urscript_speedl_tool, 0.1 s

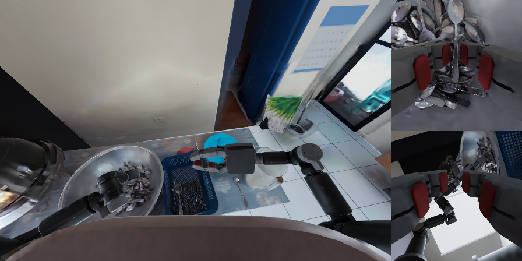R -13 561 283, -97 22 8, 18 92 -34, 33. L -366 860 307, -12 94 33, 94 0 34, 24. Base. Head 0 50. Camera 933, 0 77 63, 100 0 0

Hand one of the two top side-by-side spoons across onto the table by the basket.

speedl(in_tool([0.000, 0.000, 0.000, 0.00, 0.00, 0.00]), a=5) # right
rq_move(170) # right
speedl(in_tool([-0.001, 0.005, -0.001, 0.00, 0.00, 0.00]), a=5) # left
rq_move(181) # left
set_base([0.000, 0.000, 0.00])
set_head([0.00, 0.00])
